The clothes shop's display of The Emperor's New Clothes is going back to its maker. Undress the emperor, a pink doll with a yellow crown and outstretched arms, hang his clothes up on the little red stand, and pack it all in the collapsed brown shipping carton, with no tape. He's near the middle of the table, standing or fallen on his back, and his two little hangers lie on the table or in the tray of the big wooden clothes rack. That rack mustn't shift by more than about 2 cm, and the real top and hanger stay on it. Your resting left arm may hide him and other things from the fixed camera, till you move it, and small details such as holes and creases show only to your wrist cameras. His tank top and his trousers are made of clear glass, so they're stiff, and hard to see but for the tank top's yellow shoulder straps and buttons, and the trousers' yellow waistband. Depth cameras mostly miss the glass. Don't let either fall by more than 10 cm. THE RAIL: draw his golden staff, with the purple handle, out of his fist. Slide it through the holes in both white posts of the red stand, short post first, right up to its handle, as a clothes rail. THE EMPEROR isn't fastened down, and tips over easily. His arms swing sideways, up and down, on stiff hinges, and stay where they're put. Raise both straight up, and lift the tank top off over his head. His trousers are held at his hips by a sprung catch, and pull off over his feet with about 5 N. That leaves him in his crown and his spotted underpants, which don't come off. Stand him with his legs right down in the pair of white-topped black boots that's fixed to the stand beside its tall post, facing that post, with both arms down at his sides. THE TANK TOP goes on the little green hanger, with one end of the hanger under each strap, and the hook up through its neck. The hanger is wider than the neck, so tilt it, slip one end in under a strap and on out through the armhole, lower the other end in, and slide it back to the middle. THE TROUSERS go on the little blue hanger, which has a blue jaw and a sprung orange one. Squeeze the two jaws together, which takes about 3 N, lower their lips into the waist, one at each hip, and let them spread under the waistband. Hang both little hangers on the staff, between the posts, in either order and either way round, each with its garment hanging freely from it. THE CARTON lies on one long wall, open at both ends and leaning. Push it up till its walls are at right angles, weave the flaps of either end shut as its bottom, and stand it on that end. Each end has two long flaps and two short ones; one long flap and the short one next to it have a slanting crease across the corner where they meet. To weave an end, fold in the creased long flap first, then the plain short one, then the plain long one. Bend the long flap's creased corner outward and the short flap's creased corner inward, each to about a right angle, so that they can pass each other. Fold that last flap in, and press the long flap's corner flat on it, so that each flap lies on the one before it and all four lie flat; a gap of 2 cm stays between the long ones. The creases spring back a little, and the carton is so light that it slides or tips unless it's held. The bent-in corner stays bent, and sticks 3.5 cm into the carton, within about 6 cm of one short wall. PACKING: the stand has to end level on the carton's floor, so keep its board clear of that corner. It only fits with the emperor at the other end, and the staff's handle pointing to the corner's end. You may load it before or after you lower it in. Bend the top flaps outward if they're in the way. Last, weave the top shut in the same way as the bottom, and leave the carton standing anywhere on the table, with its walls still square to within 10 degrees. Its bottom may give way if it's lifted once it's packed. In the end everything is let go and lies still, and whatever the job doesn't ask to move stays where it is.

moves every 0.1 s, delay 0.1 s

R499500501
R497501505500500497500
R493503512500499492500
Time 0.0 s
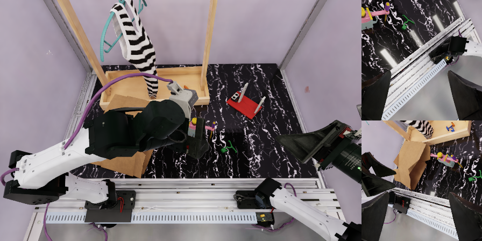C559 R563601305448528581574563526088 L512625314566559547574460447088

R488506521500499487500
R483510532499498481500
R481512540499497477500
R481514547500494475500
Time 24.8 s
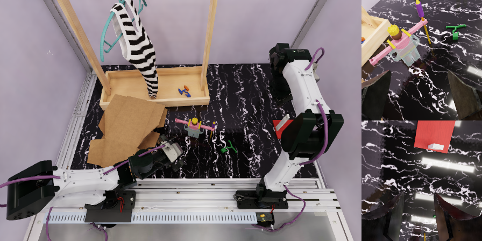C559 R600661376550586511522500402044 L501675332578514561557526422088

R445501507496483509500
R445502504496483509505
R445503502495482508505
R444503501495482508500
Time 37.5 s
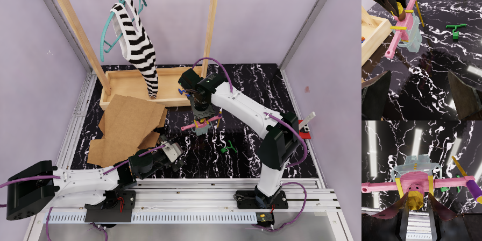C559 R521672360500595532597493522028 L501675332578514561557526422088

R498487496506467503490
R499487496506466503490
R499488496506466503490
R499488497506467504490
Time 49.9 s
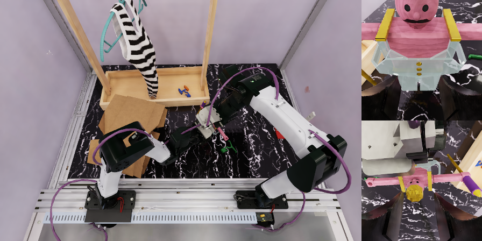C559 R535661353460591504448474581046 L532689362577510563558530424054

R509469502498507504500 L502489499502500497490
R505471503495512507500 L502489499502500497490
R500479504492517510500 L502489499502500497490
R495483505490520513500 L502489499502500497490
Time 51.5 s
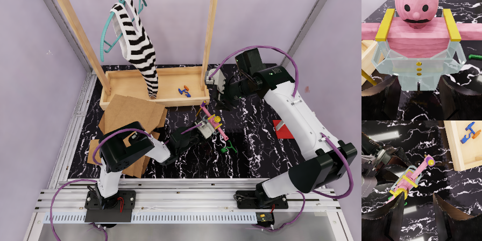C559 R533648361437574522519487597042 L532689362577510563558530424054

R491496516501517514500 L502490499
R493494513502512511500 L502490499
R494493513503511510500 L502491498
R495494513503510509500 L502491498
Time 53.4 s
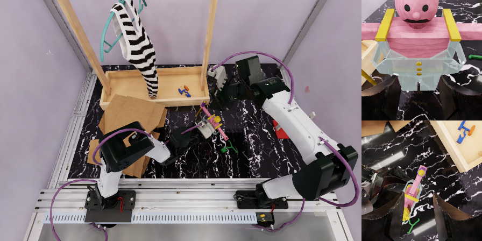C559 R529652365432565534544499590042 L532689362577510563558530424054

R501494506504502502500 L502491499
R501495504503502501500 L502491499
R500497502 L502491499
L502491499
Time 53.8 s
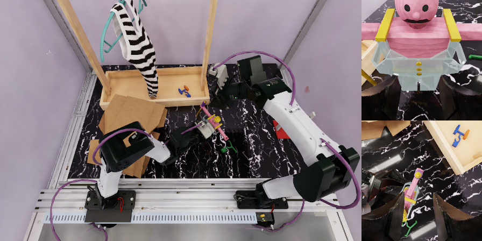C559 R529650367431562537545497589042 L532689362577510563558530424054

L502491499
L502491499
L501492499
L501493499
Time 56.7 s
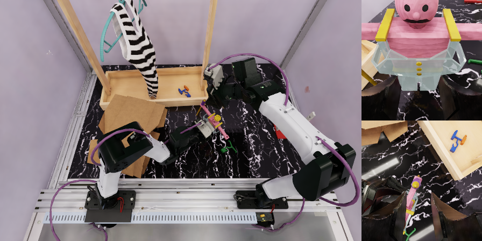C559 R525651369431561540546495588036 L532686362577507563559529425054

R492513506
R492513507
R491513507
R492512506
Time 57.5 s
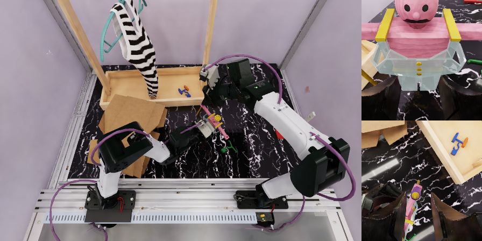C559 R522654371431561540547495588036 L532686362577507563559529425054

R497509502
R497509502
R497509502
R497509502
R497509502
R497509502
R497509502
R498508502
R498506501
R499502501
hold
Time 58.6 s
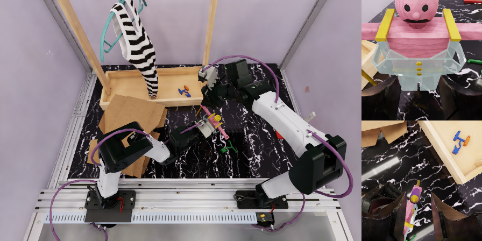C559 R522656372432562539547496588036 L532686362577507563559529425054

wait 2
R500499500501500500495
R500499500501500500495
R500500500501500500495
R500500500500500500495
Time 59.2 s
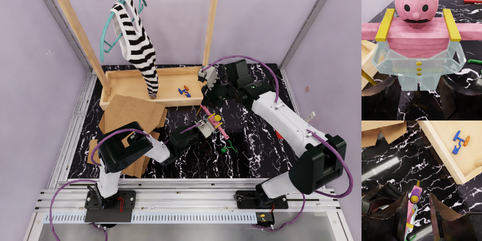C559 R521656372432562539547495588032 L532686362577507563559529425054

R500500499500500500495
R500499499500500500495
R500499500500500500495
R500499500500500500495
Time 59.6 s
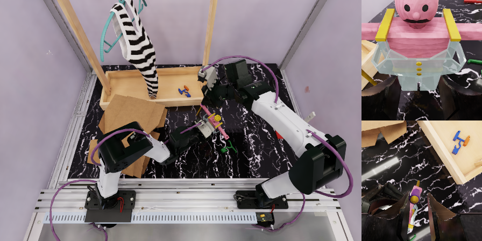C559 R521656372432562539547495588025 L532686362577507563559529425054

R500499500500500500495
R500499500500500500495
R500499500500500500495
R500499500500500500495
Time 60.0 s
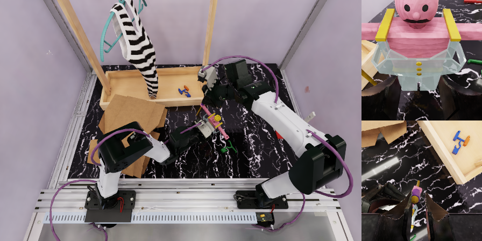C559 R521656372432562539547495588018 L532686362577507563559529425054

R500499500500500500495
R500499500500500500495
R500499500500500500495
R500499499500500500495
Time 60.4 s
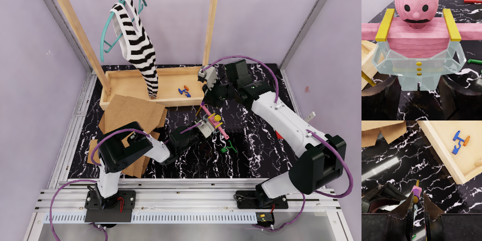C559 R521656372432562539547495588014 L532686362577507563559529425054

R500499500500500500495
R502494498502500500508
R503490497504500500500
R504484495506501501500
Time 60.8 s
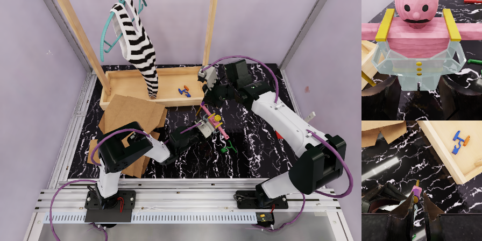C559 R521656372432562539547495588014 L532686362577507563559529425054

R506478493507501501500
R507471491508500502500
R508466489507500502500
R508465489505500501500
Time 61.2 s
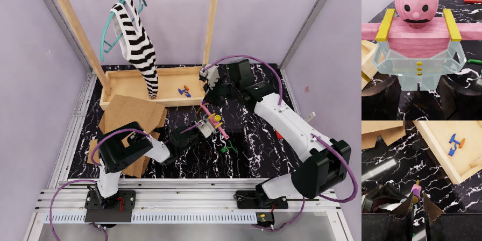C559 R522652371432560542548492588014 L532686362577507563559529425054

R509462489503500500500
R509458489
R510458488
R511459487
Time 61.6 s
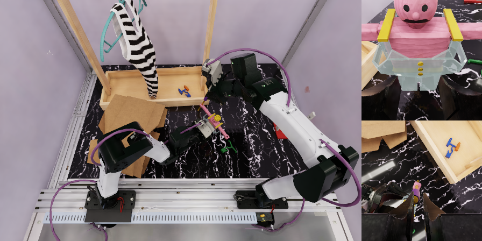C559 R523644369432559543548491587014 L532686362577507563559529424054

R512460487
R511461487
R511463487
R510471489
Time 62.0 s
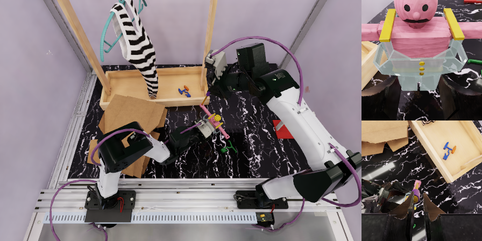C559 R524633366431558544548490587014 L532686362577507563559529424054

R509480491
R508492494
R507498496
R506499498
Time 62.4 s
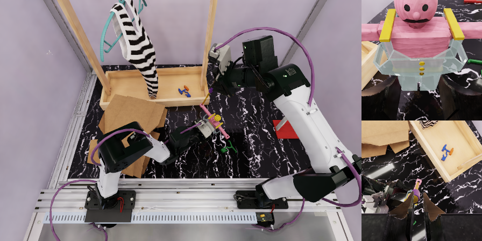C559 R526627364431557545548490587014 L532686362577507563559529424054

R505497499
R505495499
R504495500
R503495500
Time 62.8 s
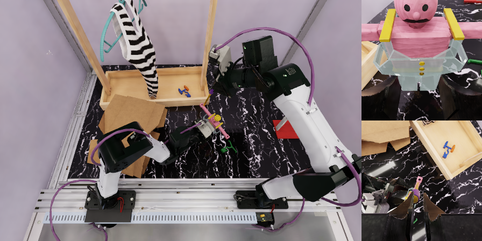C559 R526627364432559544548491587014 L532686362577507563559529424054

R502496499
R502496499
R502496499
R502496499
R502496499
R501496499
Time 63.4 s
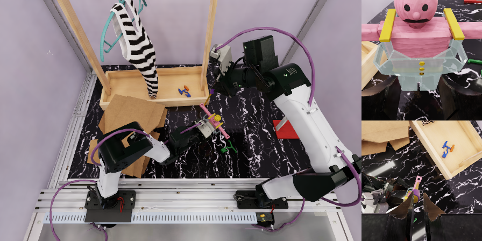C559 R527627364432559544548490587014 L532686362577507563559529424054

R500496499
R500497499
R500497499
R500498499
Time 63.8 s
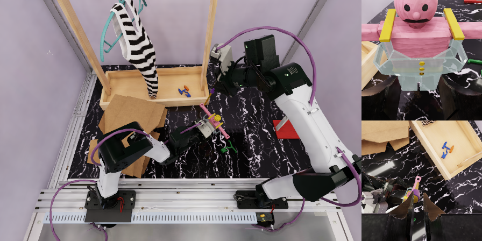C559 R527627364432558544547489587014 L532686362577507563559529424054

R500498499
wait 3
R500499499500500500490
hold
R500498499501500500488
R500498500501500500488
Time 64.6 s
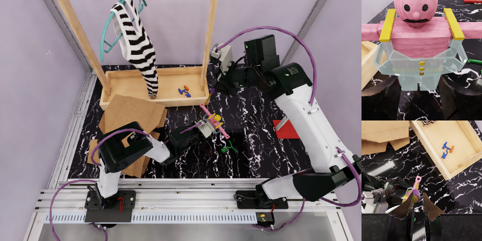C559 R527626364432558544547490587014 L532686362577507563559529424054

R500499500501500500488
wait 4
L493500496
L487500491
R502501500500500498490 L475500483
R504504500500500496490 L468492477
R505505500500500495490 L473479481504499495490
R511513501498501489490 L478469484506499492490
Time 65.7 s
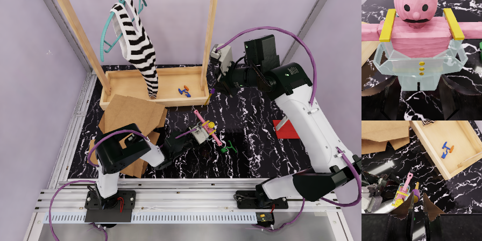C559 R527627364432559544547489588014 L523694356576517562557529423054

R517520503497501482490 L481468485506500491490
R522529504496502476490 L482475487505499493490
R526537505494502472490 L485479491504499494490
R528542502493501469490 L494480497504499494490
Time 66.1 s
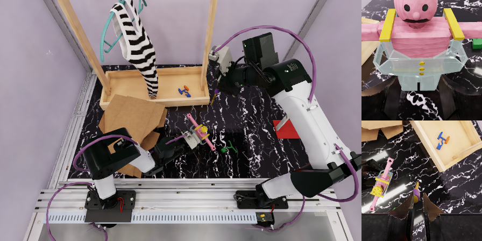C559 R531630365440567544546483587014 L517691350577514562557529423054

R529540501494501468490 L497482500504499494490
R530537500495501468490 L499483501504499495490
R531536500495501468490 L499483501504499495490
R531535501495501468490 L499484502504499496490
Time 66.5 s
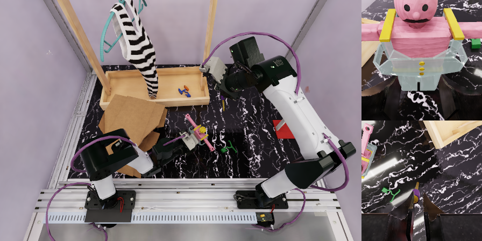C559 R538640366461582541540475588014 L516690349577512562557529423054

R532537501494501467490 L499485501503499496490
R532538500494501466490 L499485501503499496490
R533539499493502466490 L499485501503499496490
R535540498493502465490 L499485501503499496490
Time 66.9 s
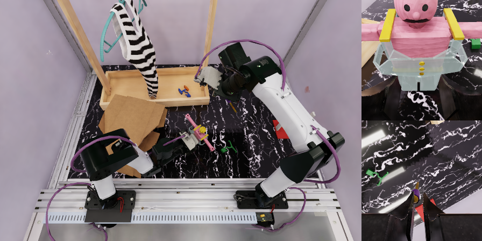C559 R544648367483590539533468589014 L516690349577512562557529423054

R536540498492502465490 L499485501503499496490
R536538498493502465490 L499486501503499496490
R536536498493501465490 L499490501503499497490
R535534498494501465490 L500495501
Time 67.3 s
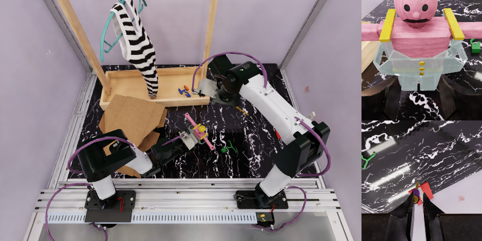C559 R552659368509593534525464590014 L516687350577509563558529424054

R535533499494501464490
R534531500495500464490
R534530501495500464490
R534528501496500465490
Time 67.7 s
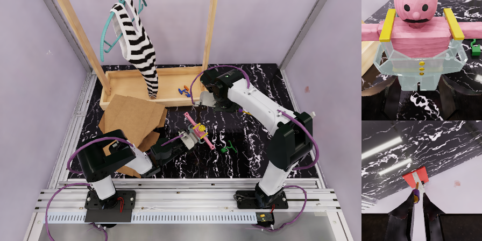C559 R560669368535589529516464592014 L516686350577507563559529425054

R533526502496500465490
R533524501497500466490
R532520501497499468490
R529515500498499472490 L499502500
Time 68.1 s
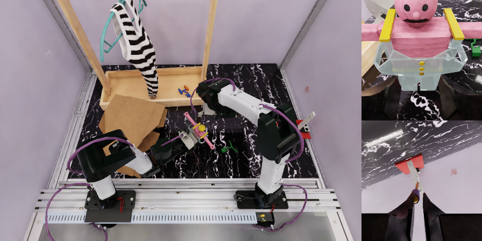C559 R567677369554580525507466594014 L516686350577507563559529425054

R528506499500500478490 L499502500
R526501499501500483490 L499502500
R526497498501500486490 L499503500
R524497498500500488490 L500503500
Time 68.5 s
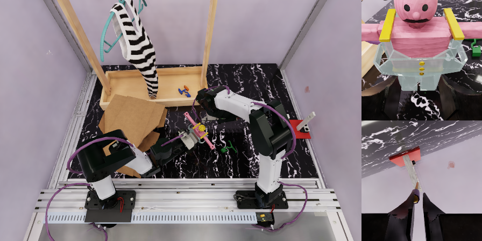C559 R572683370567570525501466594014 L516685350577507563559529425054

R522495497499499489490 L500502500
R518494497499499490490 L500502500
R518492496499499491490 L500503500
R518490496499499491490 L500503500
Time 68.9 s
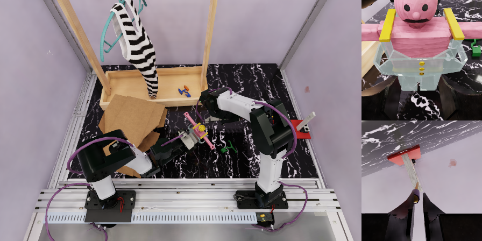C559 R576684371569568524501466594014 L516685350577506563559529425054

R518490496499499491490 L500503500
R516489495499499492490 L500503500
R513488495500498492490 L500503500
R511487495500498492490 L500503500
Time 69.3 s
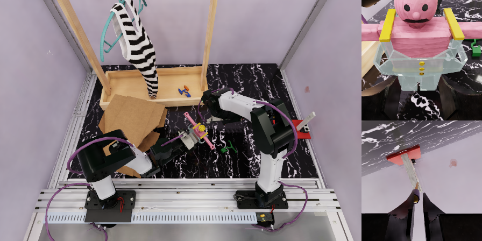C559 R578685371569568524501466594014 L516685350577506563559529425054

R511488495499499492490 L500503500
R511488495499499492490 L500503500
R510488495499499492490 L500502500
R511488495499499492490 L500502500
R511488495499499492490 L500502500
R511488495499499492490 L500502500
R511489495499500492490 L500502500
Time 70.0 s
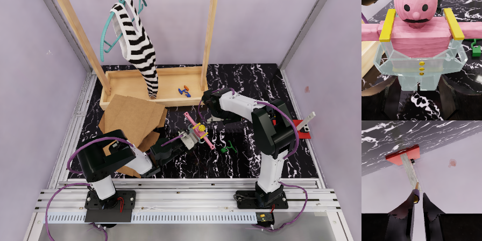C559 R578685371569568524500466594014 L516685350577506563559529425054

R511488495500500492490 L500503500
R510489494499500493490 L500502500
R509490494499500493490 L500502500
R508491494499500494490
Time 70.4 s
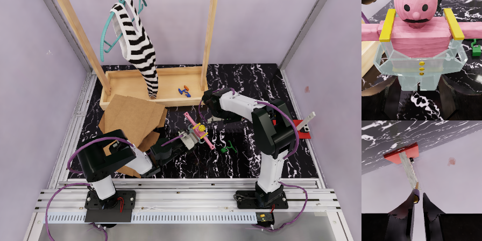C559 R579684371570567525500466594014 L516686350577507563559529425054

R508491494499500494490
R508491493499500494490
R508491493499500494490
R508491494499500494490
R508491493499500494490
R508492493499500494490
R508492493499500494490
R508492494499500494490
R508491494499500494490
R508491494499500494490
R508491494499500494490
R508491494499500494490
R508491494499500494490
R507492494499500495490
R505495495499500496490
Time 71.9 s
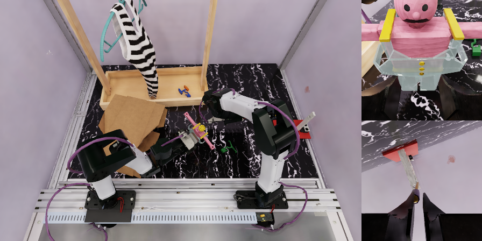C559 R580683371572565525498466594014 L516686350577507563559529425054

R503497497
R502499498
R501500498
R501500498
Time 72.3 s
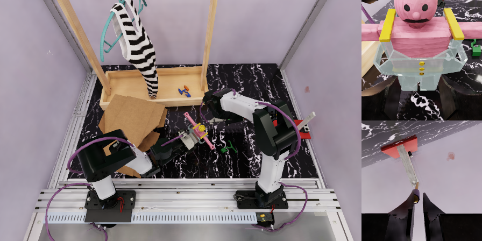C559 R581682370573563525497466594014 L516686350577507563559529425054

R501500498
R501500498
hold
hold
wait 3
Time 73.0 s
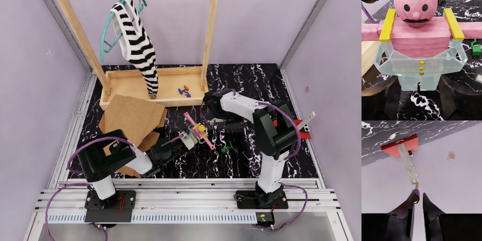C559 R581682370573563525497467594014 L516686350577507563559529425054

hold
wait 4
R502502499500501500490
R503503498
R505504498499502499490
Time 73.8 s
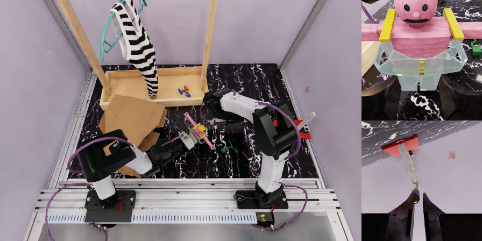C559 R581682369574563524498466594014 L516686350577507563559529425054

R505504498500503500490
R504503500
R502503500
R501503500
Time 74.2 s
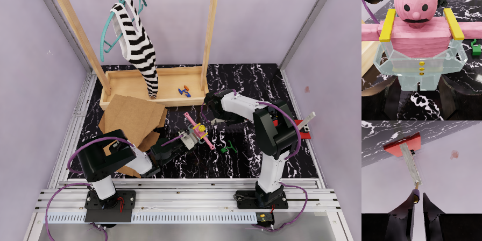C559 R582682369574563523499466594014 L516686350577507563559529425054

R500503500
R500503500
R500503500
R500503500
R500503500
R500502500
R500502500
R500502500
R500502500
R500502500
R500502500
R500502500
R500502500
R500502501
R500502501
R500502501
R500502501
R500502501
R500502501
R499502501
R499502501
R499502501
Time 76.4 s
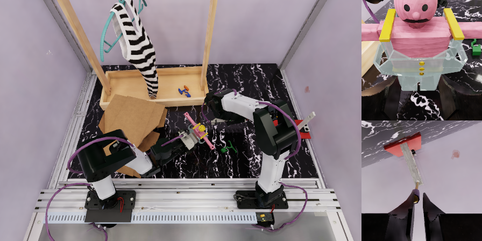C559 R583683369574563523500466594014 L516686350577507563559529425054

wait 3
R502501501
R505501500
R508500500
R510501500
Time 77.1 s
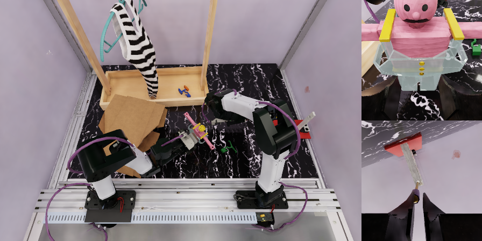C559 R583683368575563522501466594014 L516686350577507563559529425054

R507499501
R506498502
R507496503502498501490
R506496502502498501490
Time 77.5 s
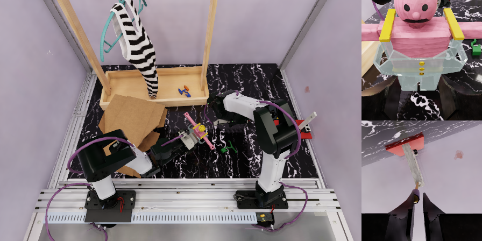C559 R586684368576562520501469595014 L516686350577507563559529425054

R507495502503498502490
R506494503503499502490
R504493503504499502490
R502493503504499502490
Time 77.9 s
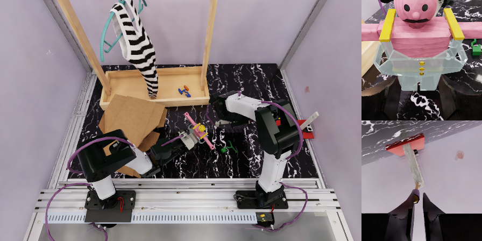C559 R588685368576562520500469595014 L516686350577507563559529425054

R500494503503498502490
R500494503503498502490
R500493502503498502490
R500493502503499502490
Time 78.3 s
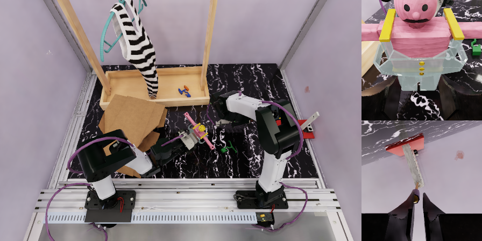C559 R588685368576562520500469595014 L516686350577507563559529425054

R500493502503499502490
R500493502503499502490
R500493502503499502490
R500493502503499502490
R500493502503499502490
R500494502503499502490
R500496501502499502490
hold
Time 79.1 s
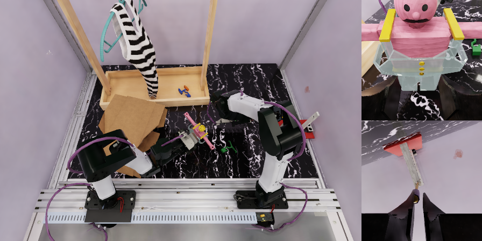C559 R589683369575562522500467594014 L516686350577507563559529425054

R499502499
R499502499
R499502500
R499502500
R499502499
R499502499
R499502499
R499502500
R499502500
R499502500
R499502500
R499502499
R499502499
R499502498
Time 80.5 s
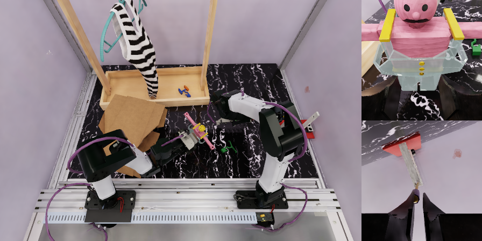C559 R589683369575563522500466594014 L516686350577507563559529425054

R499501498500499500490
R499501497
R498501496
R498500497501498501490
